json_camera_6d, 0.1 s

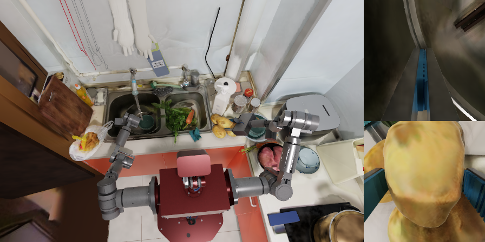R 309 26 1275, -56 5 83, 52 -75 40, 72. L -424 44 1468, -27 24 93, 96 5 27, 0. Camera 1408, -1 -47 -88
{"right": {"position": [0.309, 0.026, 1.275], "rotation": [-0.640, -0.659, -0.396, 0.524, -0.750, 0.403], "gripper": 0.072}, "left": {"position": [-0.424, 0.044, 1.468], "rotation": [-0.014, -0.970, 0.241, 0.962, 0.053, 0.269], "gripper": 0.000}}

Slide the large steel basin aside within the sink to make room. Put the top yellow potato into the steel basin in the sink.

{"right": {"position": [0.304, 0.017, 1.256], "rotation": [-0.636, -0.658, -0.403, 0.521, -0.751, 0.405], "gripper": 0.055}, "left": {"position": [-0.422, 0.035, 1.441], "rotation": [0.004, -0.971, 0.239, 0.965, 0.066, 0.254], "gripper": 0.015}}
